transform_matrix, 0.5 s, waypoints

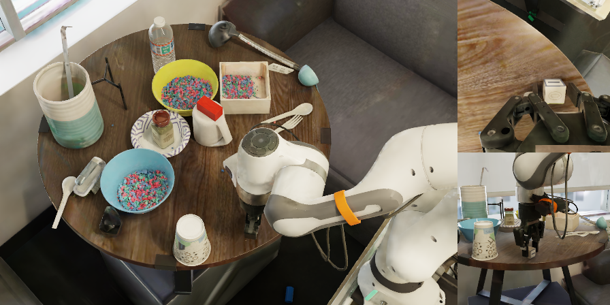R 314 166 20, -1 0 -100, -45 89 0, 52. Camera -8 696 1284, 33 -43 -84, -79 -61 1
matrix: -0.894 -0.448 -0.006 0.314 -0.448 0.894 0.000 0.166 0.005 0.002 -1.000 0.020; gripper: 0.052

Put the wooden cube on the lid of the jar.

matrix: -0.893 -0.449 -0.005 0.314 -0.449 0.893 0.000 0.166 0.004 0.002 -1.000 0.019; gripper: 0.012
